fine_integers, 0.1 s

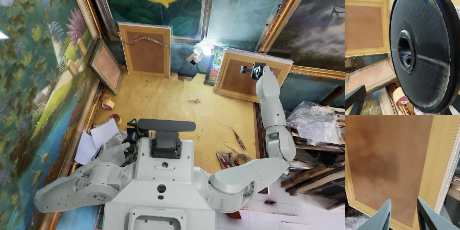R 801 -514 332, 70 -12 -71, 70 -6 71, 33. L 444 244 137, 92 0 -38, -38 -1 -92, 89. Camera -123 -29 1325, 49 3 -87, 7 -100 1
80075,-51430,33175,18282,16339,6355,3301,44366,24396,13698,-14980,14865,-10002,8901

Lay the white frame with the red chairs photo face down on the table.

83381,-52475,34829,18589,15600,6639,3400,44367,24395,13698,-14979,14865,-10002,8901
